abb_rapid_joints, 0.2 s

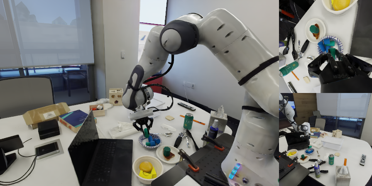R joints 31 48 -22 -112 15 138 34, 509 43 92, -29 -17 -94, 53 79 -31, 28. Camera -89 580 656, 74 -58 -35, -60 -80 4
MoveAbsJ [31.0,48.3,-22.4,-111.9,14.6,138.4,34.4], vmax, fine, tool0;
g_MoveTo 27.6;

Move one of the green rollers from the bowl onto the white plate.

MoveAbsJ [30.1,43.3,-22.2,-117.2,14.3,140.4,30.5], vmax, fine, tool0;
g_MoveTo 0.1;
